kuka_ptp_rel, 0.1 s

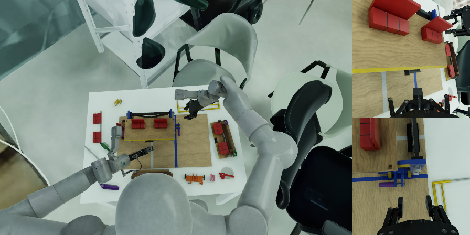R joints 79 31 -96 -55 37 14 63, 541 -120 125, 2 51 -86, 100 -5 0, 40. L joints -44 66 80 -122 -121 6 21, 368 74 135, 47 -63 -62, -6 -72 69, 0. Camera 18 -35 1278, 40 -2 -92, -7 -100 -1

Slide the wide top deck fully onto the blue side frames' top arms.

R: GRIP(41.2)
L: PTP_REL {A1 0.00, A2 -0.05, A3 0.03, A4 0.07, A5 0.04, A6 0.02, A7 -0.05}
